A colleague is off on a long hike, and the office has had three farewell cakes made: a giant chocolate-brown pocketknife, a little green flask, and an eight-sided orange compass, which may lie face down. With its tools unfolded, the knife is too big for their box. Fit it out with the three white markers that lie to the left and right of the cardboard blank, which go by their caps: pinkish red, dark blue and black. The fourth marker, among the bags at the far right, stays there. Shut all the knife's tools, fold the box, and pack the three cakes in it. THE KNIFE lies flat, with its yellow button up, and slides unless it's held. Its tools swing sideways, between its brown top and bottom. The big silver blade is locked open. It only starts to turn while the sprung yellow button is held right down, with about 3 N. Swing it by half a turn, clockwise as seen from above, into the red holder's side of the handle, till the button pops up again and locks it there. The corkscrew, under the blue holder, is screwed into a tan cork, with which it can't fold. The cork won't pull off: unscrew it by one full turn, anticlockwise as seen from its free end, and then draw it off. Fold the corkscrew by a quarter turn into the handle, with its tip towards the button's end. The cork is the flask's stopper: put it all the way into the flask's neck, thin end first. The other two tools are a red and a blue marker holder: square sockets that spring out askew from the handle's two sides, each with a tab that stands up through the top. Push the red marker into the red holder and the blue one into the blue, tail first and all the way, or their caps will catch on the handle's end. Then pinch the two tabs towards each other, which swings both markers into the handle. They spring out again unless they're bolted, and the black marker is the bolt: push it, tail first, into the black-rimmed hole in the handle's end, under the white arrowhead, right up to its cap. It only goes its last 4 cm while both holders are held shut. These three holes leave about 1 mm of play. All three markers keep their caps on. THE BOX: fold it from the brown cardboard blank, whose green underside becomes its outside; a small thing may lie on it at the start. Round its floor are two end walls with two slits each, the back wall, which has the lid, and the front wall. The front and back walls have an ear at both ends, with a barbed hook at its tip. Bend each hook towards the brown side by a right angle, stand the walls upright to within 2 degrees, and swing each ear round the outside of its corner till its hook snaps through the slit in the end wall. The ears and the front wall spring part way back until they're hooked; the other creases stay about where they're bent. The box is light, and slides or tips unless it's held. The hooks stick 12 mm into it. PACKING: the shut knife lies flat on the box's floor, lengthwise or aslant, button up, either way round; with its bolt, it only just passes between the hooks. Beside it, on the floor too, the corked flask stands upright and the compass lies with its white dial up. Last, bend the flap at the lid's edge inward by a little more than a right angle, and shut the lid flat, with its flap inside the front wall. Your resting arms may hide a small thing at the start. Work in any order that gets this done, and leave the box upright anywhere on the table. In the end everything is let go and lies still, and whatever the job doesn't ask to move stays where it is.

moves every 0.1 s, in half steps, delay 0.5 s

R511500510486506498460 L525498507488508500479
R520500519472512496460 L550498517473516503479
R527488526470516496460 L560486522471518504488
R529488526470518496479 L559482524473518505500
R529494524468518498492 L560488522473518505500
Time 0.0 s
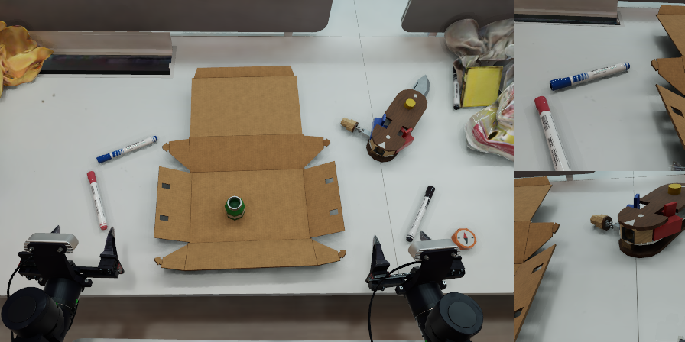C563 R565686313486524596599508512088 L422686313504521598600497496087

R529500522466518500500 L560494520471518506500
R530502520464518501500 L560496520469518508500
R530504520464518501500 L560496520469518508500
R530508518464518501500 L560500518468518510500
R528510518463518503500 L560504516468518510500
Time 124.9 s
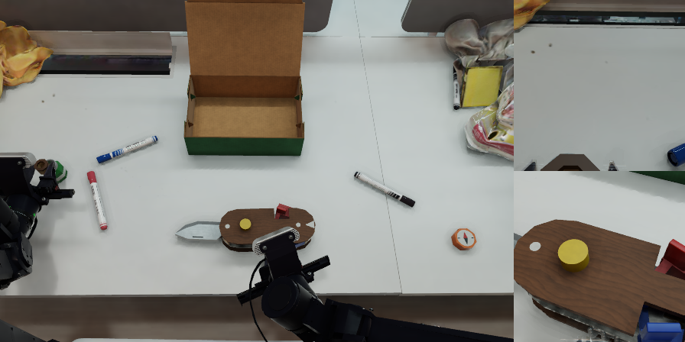C563 R503692308461558572589502546000 L389695353498529596600501502026

R478500515495450491500
R478500513495448491500
R485500504497466496500
R488500500497468496500
R487498506497468496500
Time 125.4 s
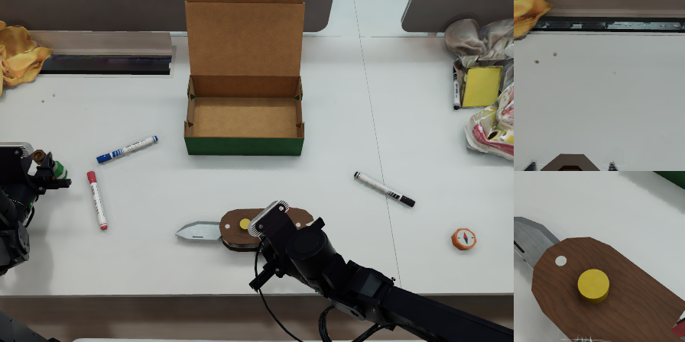C563 R500690314445563554570500571000 L388695356498529596600501501026

R489496509499470496500
R492500499498478498500
R490500497498480498500
R490498503498476498500
R489496505499474496500
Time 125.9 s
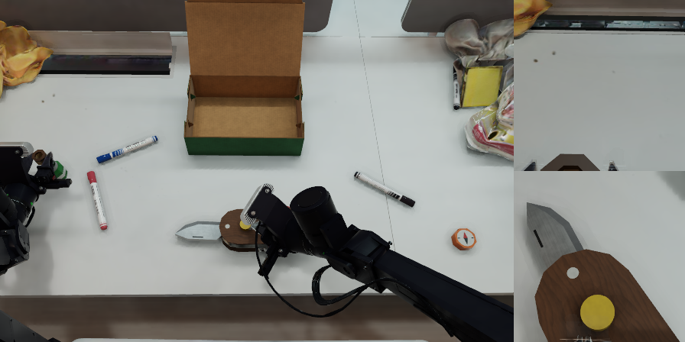C563 R496691319435568533545500589000 L388695356499529596600501501026

R492498503497474496500
R494498497496482497500
R497498492498490502500
R497496490498494502500
R497496492498494502500
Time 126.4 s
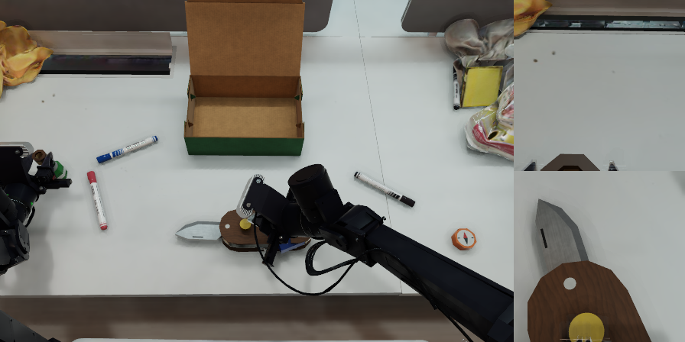C563 R495691321433570524533499594000 L388695356499529596600501501026

R497496492498496502500
R495494493
R497494494
R497494496
R497494496
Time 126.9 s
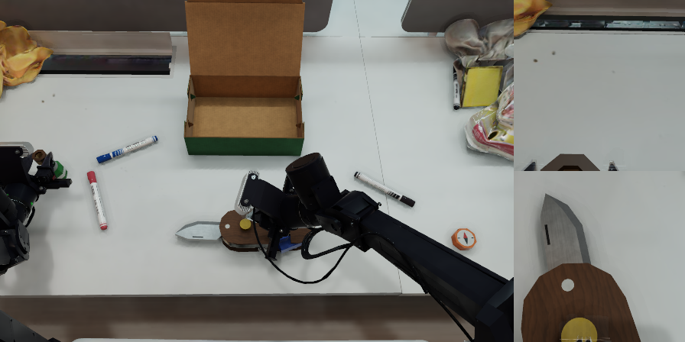C563 R494691322433572519525498597000 L388695356499529596600501501026

R497494496
R497496496
R497496494
R497496494
R499496496
R499496496
R497496494
R497496494
R499496496
R499496496
R499496496
R497496494
R497496494
R499496496
R499496496
R497496496
R497496494 L500506500
R499496496 L500512500
R499498496 L500514500
R497498494 L500512498
R497498494 L500512498
R499496496 L500512500
R499498496 L502506500
R499498496
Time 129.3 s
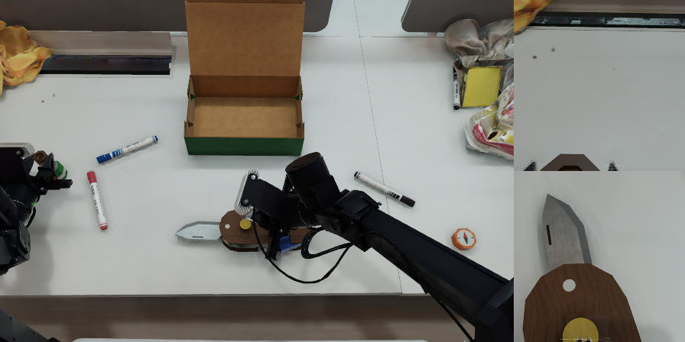C563 R494691321433572518525499597000 L388697356499530595600501501026

R499496496
R497498494
R497498494
R499498496
R499498496
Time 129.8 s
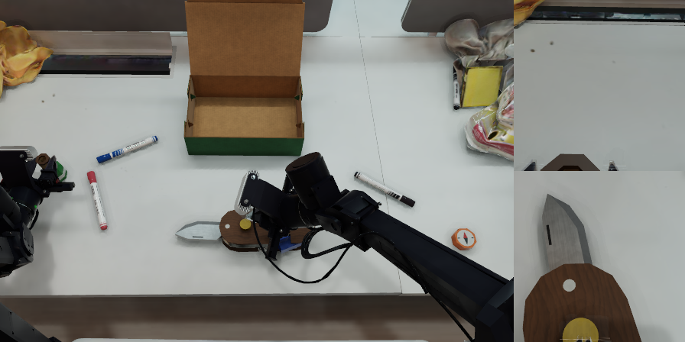C563 R494691321433572518525499597000 L388699356499529596600501501026

R497496494
R497496494
R499498496
R499498496
R499498496
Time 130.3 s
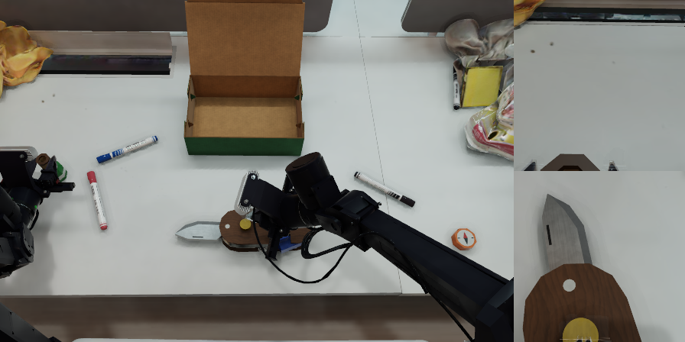C563 R494691321433572518525499597000 L388699356499529596600501501026

R497498494
R497496494
R499496496
R499498496
R499498494
R497498494
R497498494
R499498496
R499498496
R499498496
R499496496
R499498494
R497498494
R497498494
R499498496
R499498496 L500508500
R499498496 L498514500
R499498496 L500518500
R497498494 L500514500
R497498494 L500514500
R499496496 L500518500
R499496496 L502518498
R497498494 L503518496494500497490
R497498494 L503518494492500497490
R499498496 L503518494492500497490
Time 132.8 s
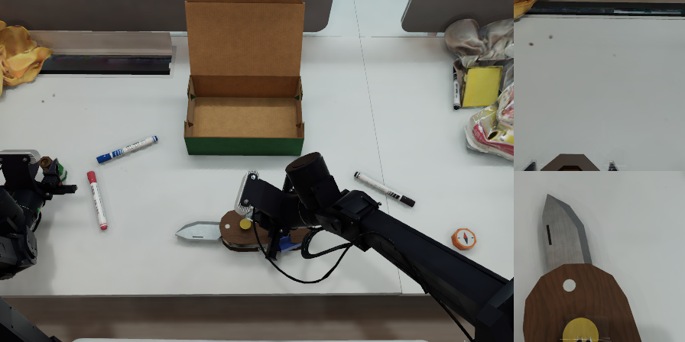C563 R494691321433572518525499597000 L388702357498528596600502501026

R499498496 L503510494492500497490
R499498496 L503500494492500497490
R499496496 L503502494492500497527
R497496494 L501502496496500497527
R497498494 L500502500498500500522
R499498496 L500498500500502500505
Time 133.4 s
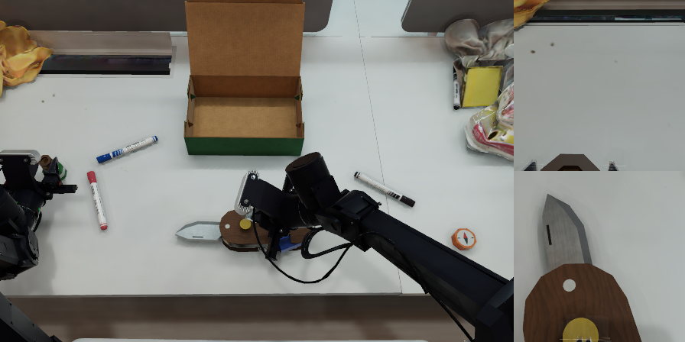C563 R494691321433572518525499597000 L388702357498526596600502501026

R499496496
R497498494
R497498494
R499498496 L502490472
R499498496 L503480444
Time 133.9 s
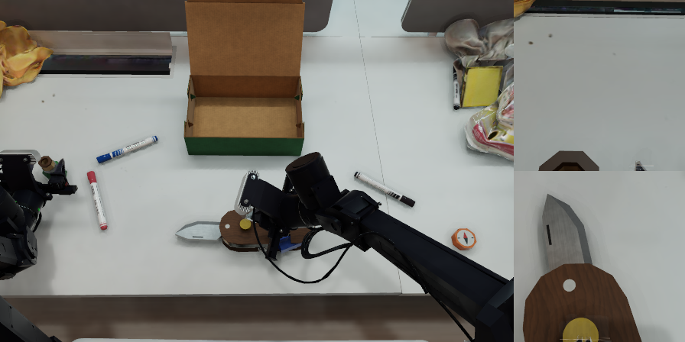C563 R494691321433572518525499597000 L388703356499529596600501501052

R499498496 L502480438
R499498496 L520468454494510499460
R499498494 L539456467490518501460
R497496494 L551452468486524500462
R497496494 L535478476488516498481
R499498496 L546498476486518498500
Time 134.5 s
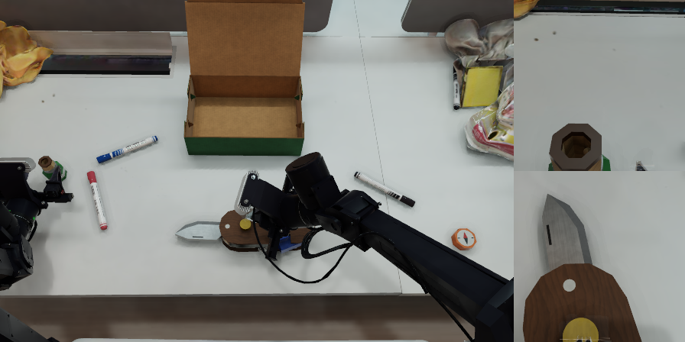C563 R494691321433572518525499597000 L388699348499529596600501501052

R499498496 L560506472486520498500
R499498496 L577502466486524500500
R499496494 L554506475490516499500
R497496494 L552512475490516501500
R497498494 L562516472488520500500
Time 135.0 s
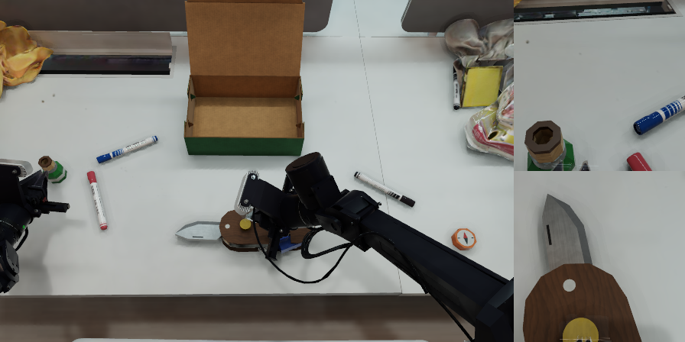C563 R494691321433572518525499597000 L396690342510535593599502489000

R499498496 L575518469486524502500
R499498496 L553516477490516501500
R499496496 L550516474490516503500
R499496496 L558516471489518505500
R499498494 L571520469487520504500
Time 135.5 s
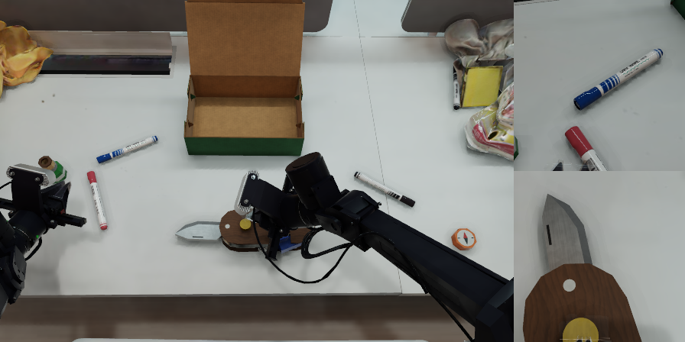C563 R494691321433572518525499597000 L410690336524542588596502473000

R497498494 L548518476490514503500
R497498494 L546516476489514505500
R499496496 L558516473489516507500
R499498496 L569518469487520506500
R499498494 L545516478489512505500
